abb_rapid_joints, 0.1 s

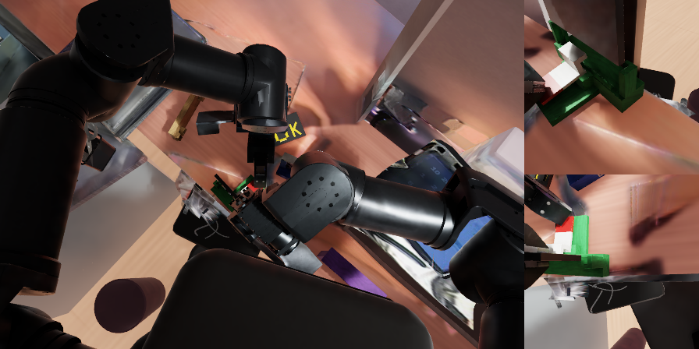R joints -53 -16 86 -110 60 -59 72, 223 83 111, 14 25 -96, -88 48 0, 7. L joints -80 16 -123 -76 -108 -53 51, 297 78 36, -62 -18 -76, 73 22 -65, 0. Camera 154 28 853, 19 6 -98, 31 -95 0
T_ROB_R: MoveAbsJ [-52.7,-16.1,85.8,-110.2,60.5,-59.2,72.2], vmax, fine, tool0;
T_ROB_R: g_MoveTo 7.1;
T_ROB_L: MoveAbsJ [-79.6,16.0,-122.5,-76.4,-108.0,-52.5,51.0], vmax, fine, tool0;
T_ROB_L: g_MoveTo 0.0;

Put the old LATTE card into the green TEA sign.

T_ROB_R: MoveAbsJ [-53.2,-15.6,86.1,-109.1,58.8,-59.9,72.5], vmax, fine, tool0;
T_ROB_R: g_MoveTo 0.0;
